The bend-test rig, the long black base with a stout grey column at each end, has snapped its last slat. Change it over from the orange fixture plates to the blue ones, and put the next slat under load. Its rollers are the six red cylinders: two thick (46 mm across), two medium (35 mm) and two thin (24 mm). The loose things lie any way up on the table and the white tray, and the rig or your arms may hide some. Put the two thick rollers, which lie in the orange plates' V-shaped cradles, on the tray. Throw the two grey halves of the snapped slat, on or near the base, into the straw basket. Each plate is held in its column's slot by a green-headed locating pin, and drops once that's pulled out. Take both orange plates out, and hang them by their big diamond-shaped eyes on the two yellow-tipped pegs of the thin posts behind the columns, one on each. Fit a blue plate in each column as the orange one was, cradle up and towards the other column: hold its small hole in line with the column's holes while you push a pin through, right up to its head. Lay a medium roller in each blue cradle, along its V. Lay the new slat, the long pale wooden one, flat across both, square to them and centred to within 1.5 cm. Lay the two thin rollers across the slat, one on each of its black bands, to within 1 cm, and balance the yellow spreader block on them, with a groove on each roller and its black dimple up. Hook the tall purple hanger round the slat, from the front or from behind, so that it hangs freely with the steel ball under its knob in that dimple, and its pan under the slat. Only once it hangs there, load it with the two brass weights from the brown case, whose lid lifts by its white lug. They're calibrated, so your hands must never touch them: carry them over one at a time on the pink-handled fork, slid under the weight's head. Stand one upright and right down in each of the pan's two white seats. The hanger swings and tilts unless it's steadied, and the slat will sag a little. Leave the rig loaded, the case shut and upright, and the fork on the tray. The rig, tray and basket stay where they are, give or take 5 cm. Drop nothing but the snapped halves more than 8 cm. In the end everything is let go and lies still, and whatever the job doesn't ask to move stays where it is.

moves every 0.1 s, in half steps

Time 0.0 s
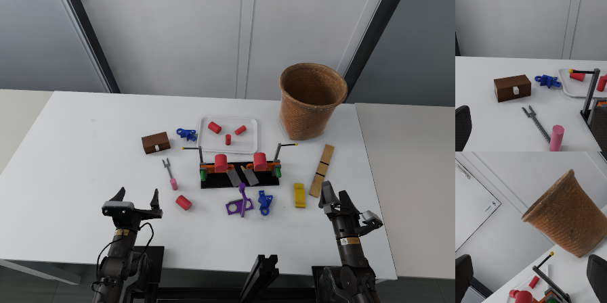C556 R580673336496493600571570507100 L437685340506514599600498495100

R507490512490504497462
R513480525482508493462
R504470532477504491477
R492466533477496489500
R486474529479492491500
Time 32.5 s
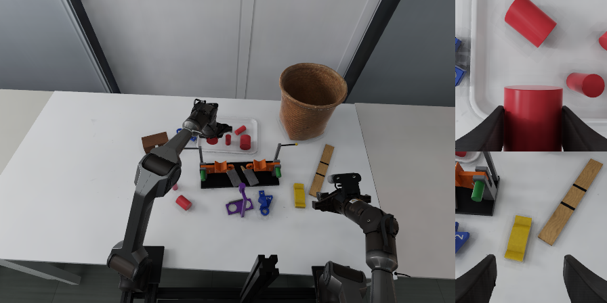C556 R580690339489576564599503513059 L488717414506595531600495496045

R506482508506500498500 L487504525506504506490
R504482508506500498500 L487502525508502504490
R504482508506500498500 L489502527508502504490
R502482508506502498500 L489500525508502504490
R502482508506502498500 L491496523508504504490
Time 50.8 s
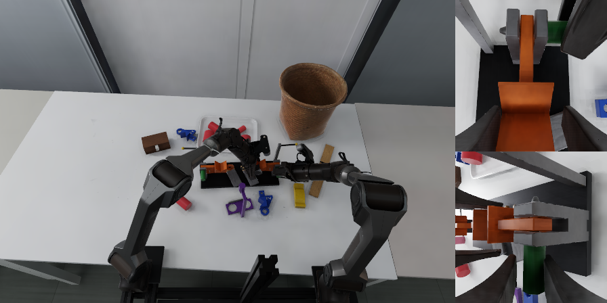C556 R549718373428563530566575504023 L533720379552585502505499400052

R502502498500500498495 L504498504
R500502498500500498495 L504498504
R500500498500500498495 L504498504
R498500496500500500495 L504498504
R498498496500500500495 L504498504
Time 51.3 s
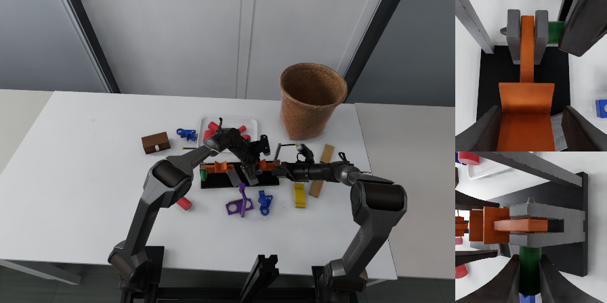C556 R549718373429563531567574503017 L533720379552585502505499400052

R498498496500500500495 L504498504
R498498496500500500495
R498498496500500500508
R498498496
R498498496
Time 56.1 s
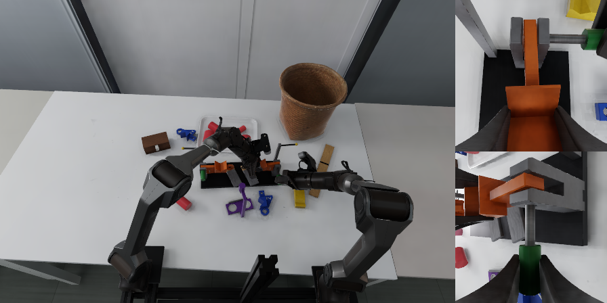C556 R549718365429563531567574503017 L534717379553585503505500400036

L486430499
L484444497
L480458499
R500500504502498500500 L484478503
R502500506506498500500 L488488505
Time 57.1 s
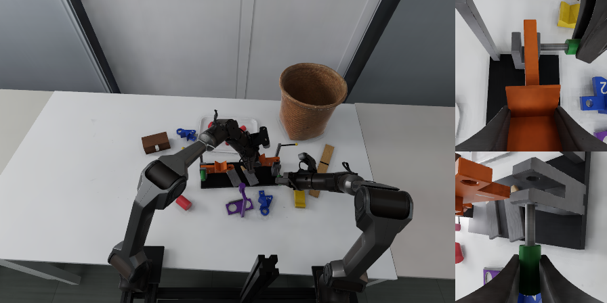C556 R550719365428562532568573511017 L531708378553585502505499400036

R505496518510500503500 L496494502
R503494524508502504500 L496494502
R502492532506504502500 L496494502
R502492528 L498496502
R504492530
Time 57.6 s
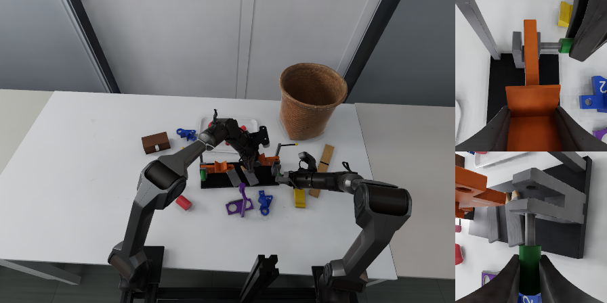C556 R550719367427560533567573514017 L531707378553585502505499400036

R504492532
R504492536
R504492536
R504492534
R504492532
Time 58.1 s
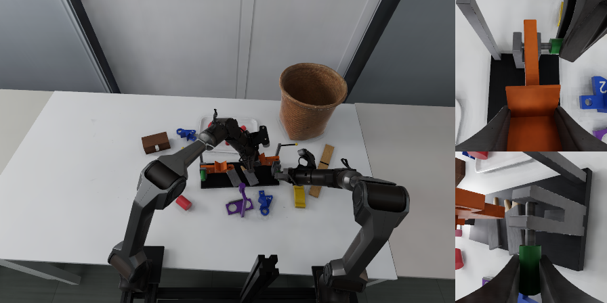C556 R550719370427560533566574513017 L531707379553585502505499400036

R506492530
R506494528504506498500
R505494526504506498500
R505494526504506498500
R505494526504506498500
R505494526504506498500
R505494526504506498500
R505494524506506498500
R505494524506506498500
R505494524504506498500
R505494524504506498500
R505494524506506498500
R505494524506506498500
R505494524504506498500
R505494524504506498500
R505494524504506498500
R505494524504506498500
R505494524504506498500
R505494524504506498500
R505494524504506498500
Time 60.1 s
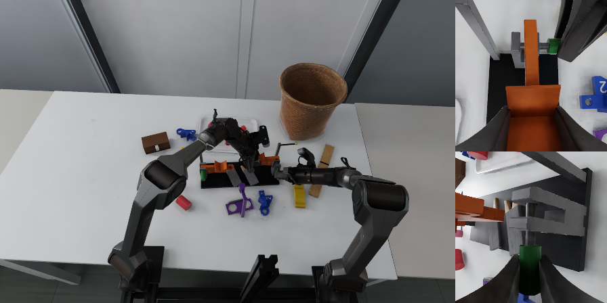C556 R550719371427560532566574513017 L531707379553585502505499400036

R505494522504506498500
R507494522506504498500
R507494518504504498500
R505494518504504500500
R505494516504504500500
R507494516504504500500
R505494510
R502492504502500500500
R504494504
R502494504
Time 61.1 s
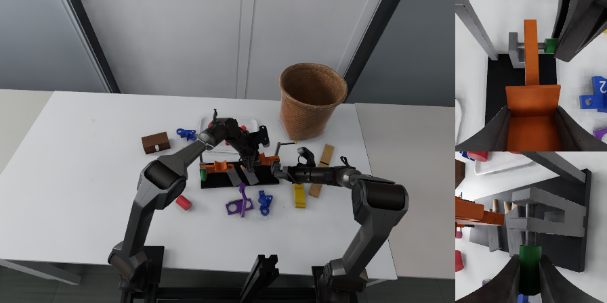C556 R550719372427560533566574513017 L531707379553585502505499400036

R502492504504502500515
R502492504504502500515
R504496504502502500509
R504500500
R506502500
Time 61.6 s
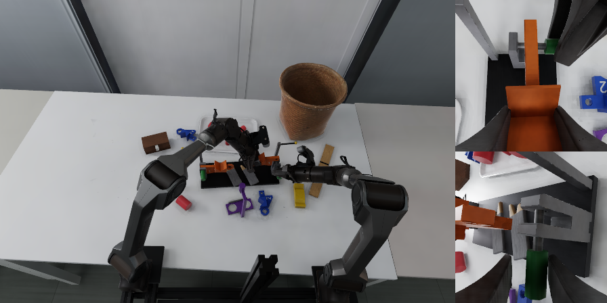C556 R549717373426558534565574515032 L531707379553585502505499400036

R506504498
R506504498
R508504498
R506504498
R506504498
R508504498
R508504498
R506504498
R506504498
R508504498
R508504498
R508504498
R508504498
R508504498
R506504498
R506504498
R504504498
R504504498
R504504498
R504504498
R504504498
R504504498
R504504498
R504506498
R502504498
R502504498
R502504498
R521490487 L482498505506508506490
R541474478 L466494510511514509490
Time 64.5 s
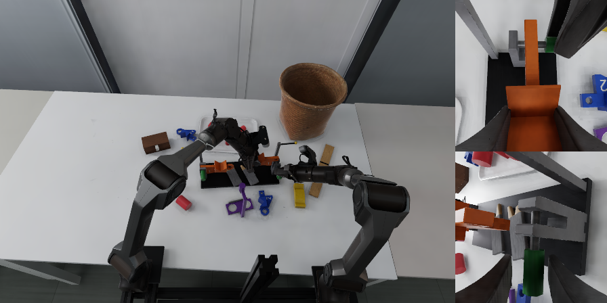C556 R552716373427559535566574514032 L530707379552586502504500400036

R550462461503502488500 L447488511519522515490
R547456449507502480500 L437480512523526519490
R534466454507502480500 L446482507519522517490
R537468452510504471500 L442486497519524521490
R543468450512508463500 L435486490521528525490
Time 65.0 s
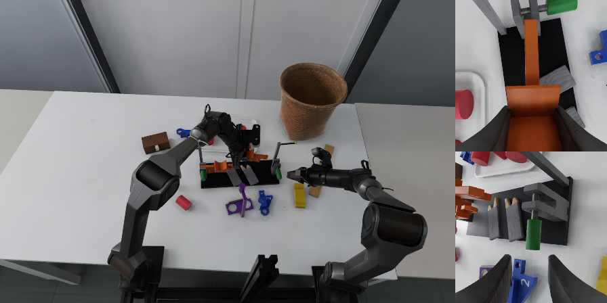C556 R561707364437566541576562517032 L519703381542590507488513402036

R549462445516510457500 L431482482524534527490
R551462443518512455500 L429480478526536529490
R551462443518512455500 L430480474526536531490
R553462443518512457500 L432482472526534531490
R551464447516512457500 L436482467526534531490
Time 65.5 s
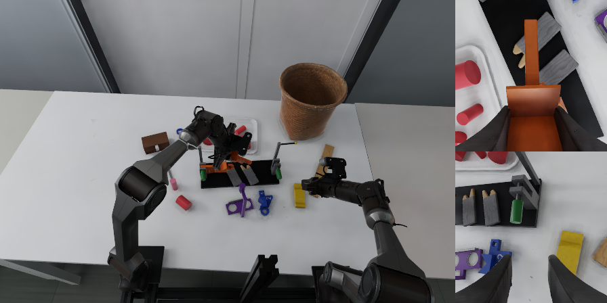C556 R570697351462575554592534519032 L504698378527595516462526411036

R549464449516512459500 L440482463524536531490
R546466457514512463500 L444484465524536531490
R542470462512510467500 L446484465526536531490
R534476468511508473500 L446488467526536533490
R529480472509506477500 L448490471526534533490
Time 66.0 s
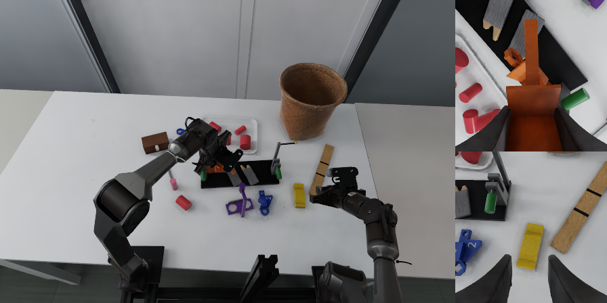C556 R578689343483575564598508515032 L492693370512596527437528427036

R523486479507506482500 L449492477528534531490
R517490483503504486500 L449494481528536531490
R509496489502502492500 L447498485526536533490
R504500496 L447500489526536533490
L446506495526536533490
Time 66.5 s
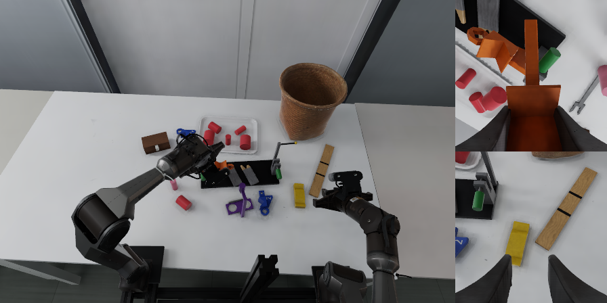C556 R581687340491574567599501513032 L481692366500591541418523448036

L446510501526536533490
L445518513526536535490
L445524521526536535490
L442532533526536535490
L440538541524534533490
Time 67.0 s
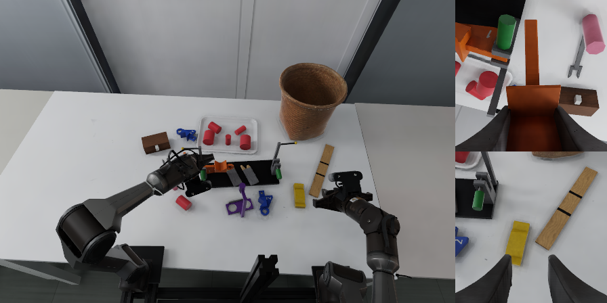C556 R581687340491574566599500513032 L468696369491582557405510471036

L458528534517526525490
L462530538515524521490
L460534546515522521490
L460540546513520521490
L464544544511518519490
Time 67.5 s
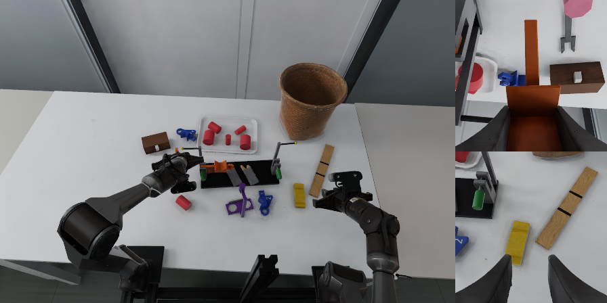C556 R580687340491574566599500513032 L458701378488573567401499484036

L472540540507516518490
L476538533505514514490
L483530523503510510490
L491530519502510508490
L497528516500508508490
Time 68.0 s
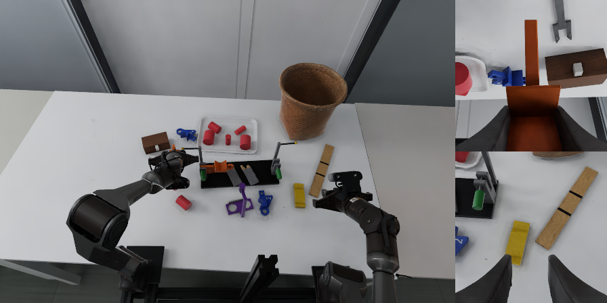C556 R580687340491574566599500513032 L454706385488569572401493490036

L499528514500508508490
L499526512498506508490
L502522508498504506490
L510520503498504504490
L516514503
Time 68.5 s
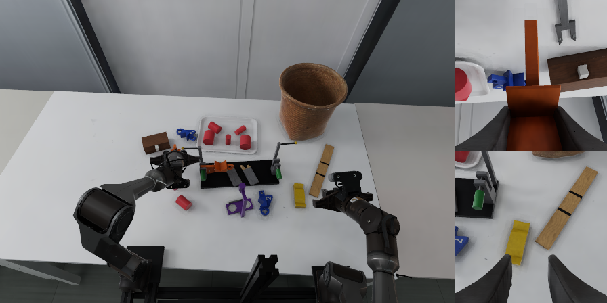C556 R580687340491574566599500513032 L455709387488568572401491492036

L516510503
L512508501
L504506500
L500506500
L500506500498502506490
L500506500498502506490
L500508500498502506490
L500508498
L500508498
L500506498
L498506498
L498508498
L498508498
L498506498
L498506498
L498508498
L498508498
L500506498
L500506498
L498508498
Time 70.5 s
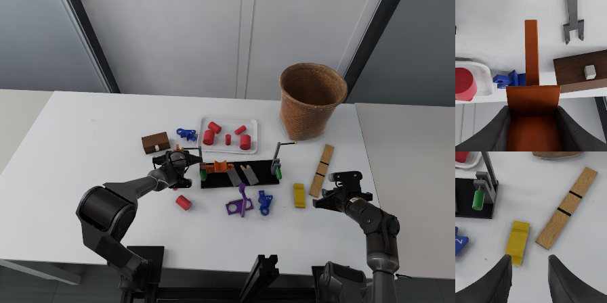C556 R581687340491574566599500513032 L456709387489568573401491493036

L498508498
L498506498
L498506498
L498508498
L498508498
L498508498
L512508499498504506490
L524508501500504506490
L524508501500504506490
L522508501
L520506501
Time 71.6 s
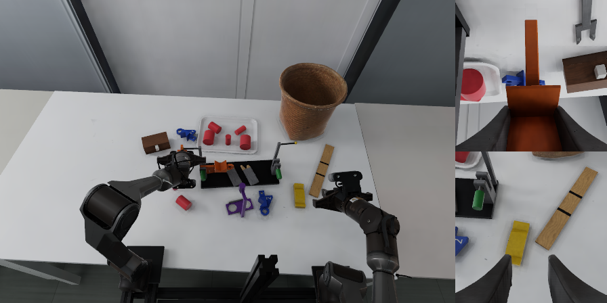C556 R581687340491574566599500513032 L461710388489567573401490494036

L518506501
L518506501
L510508499
L508514498
L508518498
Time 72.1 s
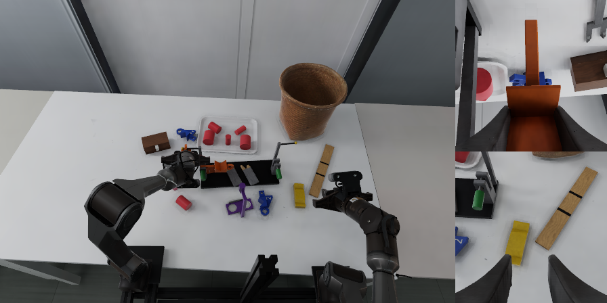C556 R581687340491574566599500513032 L464710388489567573401490494036

L508518498
L504512500
L502508500
L500506500500500504514
L500506500498500504512
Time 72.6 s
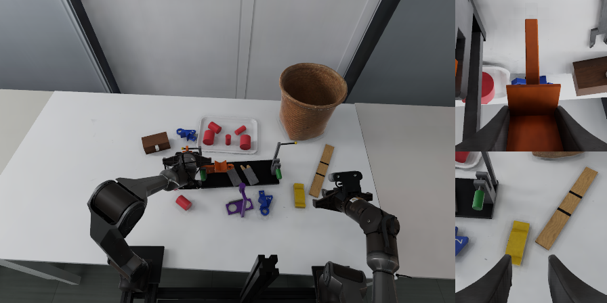C556 R581687340491574566599500513032 L465711388489568573401491494042

L500504500498502506509
L498508498498502506500
L496510496498502506500
L498510496
L498510496498502506500
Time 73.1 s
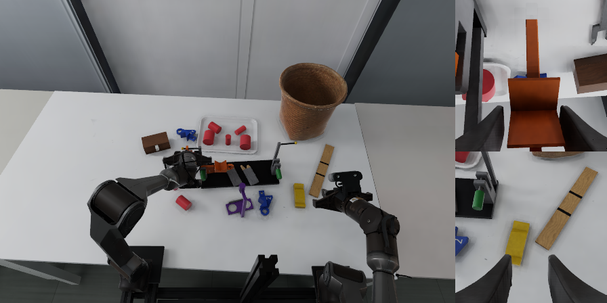C556 R581687340491574566599500513032 L465711388489567573401491494047

L498510496498502506500
L496512496
L496512496
L498512496
L498512494496500504500
